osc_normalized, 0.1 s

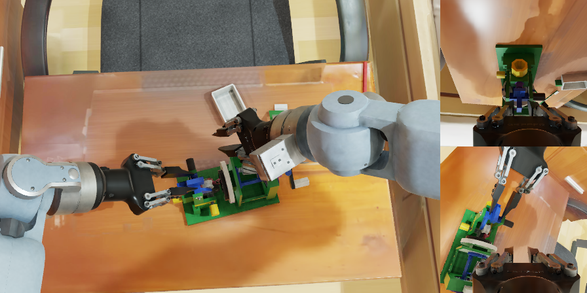R 420 -18 146, 27 51 -82, 79 37 49, 24. L 363 34 114, 15 -78 -60, 98 19 0, 24. Camera 102 -2 1099, 31 -2 -95, -5 -100 0

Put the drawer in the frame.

[0.014, -0.017, -0.003, 0.004, 0.044, -0.114, 0.53, 0.000, 0.000, 0.000, 0.000, 0.000, 0.000, 0.53]
